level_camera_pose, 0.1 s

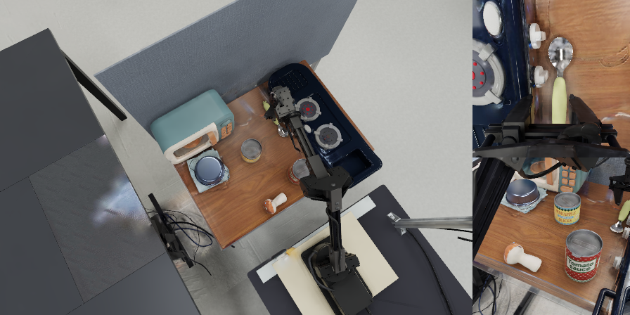R 135 829 353, 10 99 9, -86 13 -48, 35. Camera 889, 0 97 24, 100 0 0
R534707338510599509414513452035

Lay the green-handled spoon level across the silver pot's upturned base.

R531711340511599508414514451035
